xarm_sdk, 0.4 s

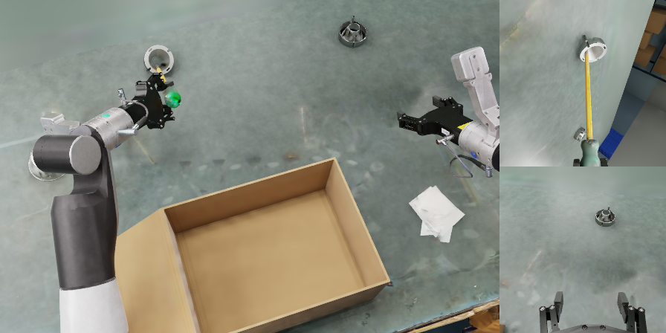R 570 -337 169, 79 20 -58, 24 -97 0, 69. L 679 117 176, 66 -57 -49, 64 9 76, 26. Camera 123 60 967, 44 -8 -90, -17 -99 0
right.set_servo_cartesian([570.5, -337.2, 169.2, 179.5, -54.5, 14.5])
right.set_gripper_position(850)
left.set_servo_cartesian([678.6, 116.6, 175.9, 122.6, 25.2, 64.5])
left.set_gripper_position(313)

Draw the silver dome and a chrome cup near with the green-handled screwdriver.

left.set_servo_cartesian([616.7, 123.8, 175.9, 124.3, 24.8, 70.5])
left.set_gripper_position(0)
